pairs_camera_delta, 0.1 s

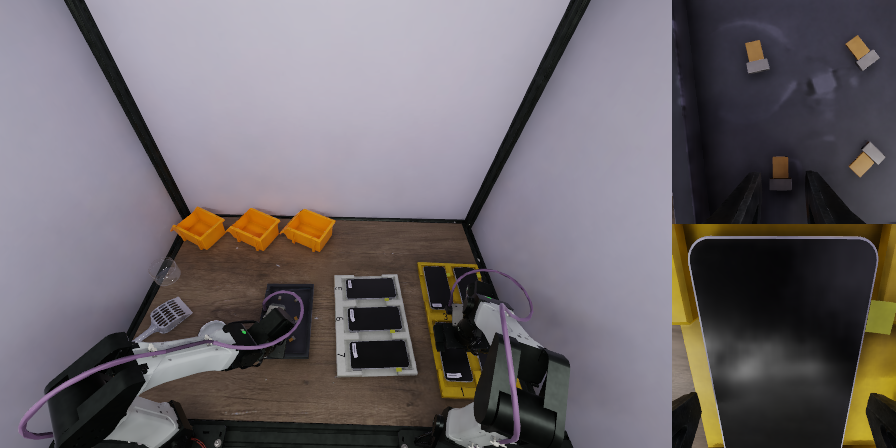R 336 348 815, 0 65 76, 100 3 -3, 88. L -177 331 828, 5 27 96, 99 11 -8, 22. Camera 859, 1 -69 -73

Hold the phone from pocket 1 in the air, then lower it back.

R: position x=+0 y=+0 z=+0 rotation rx=+0.0 ry=+0.0 rz=+0.1 | L: position x=-1 y=+2 z=+3 rotation rx=-0.2 ry=-0.1 rz=+0.1 grip=-1
